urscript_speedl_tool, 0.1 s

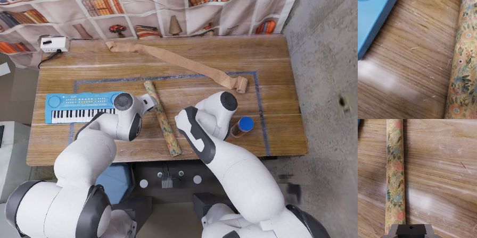R 67 929 264, -37 93 7, 89 33 32, 0. L -172 1013 301, 7 99 12, 85 -12 52, 77. Camera 1152, 1 96 27, 100 -1 0

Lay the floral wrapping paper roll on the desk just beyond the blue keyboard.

speedl(in_tool([-0.028, 0.069, -0.058, 0.22, -0.04, 0.32]), a=5) # right
rq_move(255) # right
speedl(in_tool([-0.047, 0.115, 0.006, 0.14, -0.11, 0.20]), a=5) # left
rq_move(1) # left
